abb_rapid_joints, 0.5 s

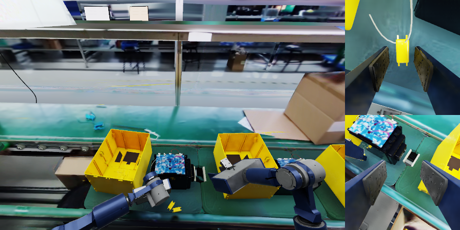R joints -91 87 82 -134 14 98 -13, 458 -177 254, 51 29 -81, 49 -87 0, 49. L joints -102 -109 144 -59 11 79 -77, 457 92 14, 17 5 -98, 32 -95 0, 36. Torso joints 646. Base. Camera 115 0 854, 76 0 -65, 0 -100 0
T_ROB_R: MoveAbsJ [-91.4,87.0,81.7,-133.9,14.5,97.7,-13.4], vmax, fine, tool0;
T_ROB_R: g_MoveTo 49.1;
T_ROB_L: MoveAbsJ [-101.9,-109.3,144.2,-59.0,11.2,79.0,-76.7], vmax, fine, tool0;
T_ROB_L: g_MoveTo 35.7;
Set_torso [646.0];
Set_base [0.0,0.0,0.0];

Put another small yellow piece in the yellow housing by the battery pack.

T_ROB_R: g_MoveTo 48.2;
T_ROB_L: MoveAbsJ [-101.8,-109.3,144.1,-59.0,11.3,79.0,-76.7], vmax, fine, tool0;
T_ROB_L: g_MoveTo 25.5;
